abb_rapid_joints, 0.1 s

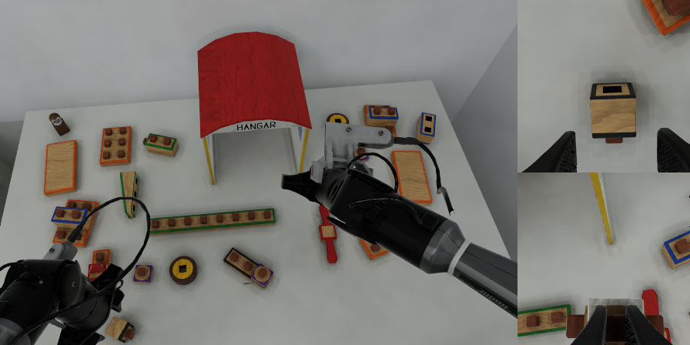R joints 40 89 -69 -32 49 69, 343 -101 190, 60 0 -80, -16 -98 -12, 13. L joints -8 75 -35 1 52 -68, 185 268 83, -1 0 -100, 87 -50 -1, 44. Camera 31 36 772, 50 -6 -86, -11 -99 0
T_ROB_R: MoveAbsJ [40.1,89.5,-68.7,-32.2,49.4,68.7], vmax, fine, tool0;
T_ROB_R: g_MoveTo 12.9;
T_ROB_L: MoveAbsJ [-8.5,74.7,-34.5,1.0,51.7,-67.6], vmax, fine, tool0;
T_ROB_L: g_MoveTo 44.1;

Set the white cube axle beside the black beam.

T_ROB_R: MoveAbsJ [47.4,89.9,-64.0,-36.6,48.8,75.6], vmax, fine, tool0;
T_ROB_R: g_MoveTo 0.0;
T_ROB_L: g_MoveTo 44.8;
